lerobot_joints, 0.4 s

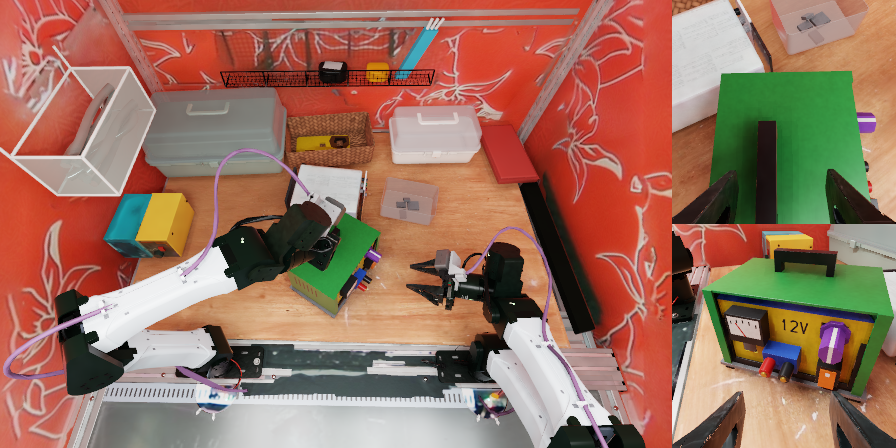R joints 2 40 13 -8 -69 -34, 165 -141 139, 25 94 -21, 97 -26 0, 45. L joints -57 69 62 -39 -16 -17, 225 48 214, 59 -40 -70, -55 -83 1, 44. Camera -117 12 845, 51 3 -86, 2 -100 -2
{"right_j1.pos": 1.7, "right_j2.pos": 39.9, "right_j3.pos": 12.6, "right_j4.pos": -8.5, "right_j5.pos": -69.0, "right_j6.pos": -33.8, "right_grip.pos": 48, "left_j1.pos": -57.2, "left_j2.pos": 69.2, "left_j3.pos": 61.7, "left_j4.pos": -39.3, "left_j5.pos": -15.8, "left_j6.pos": -17.0, "left_grip.pos": 48}

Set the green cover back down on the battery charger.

{"right_j1.pos": 1.7, "right_j2.pos": 39.9, "right_j3.pos": 12.6, "right_j4.pos": -8.5, "right_j5.pos": -69.0, "right_j6.pos": -33.8, "right_grip.pos": 49, "left_j1.pos": -57.5, "left_j2.pos": 70.2, "left_j3.pos": 67.5, "left_j4.pos": -50.6, "left_j5.pos": -16.2, "left_j6.pos": -18.1, "left_grip.pos": 48}
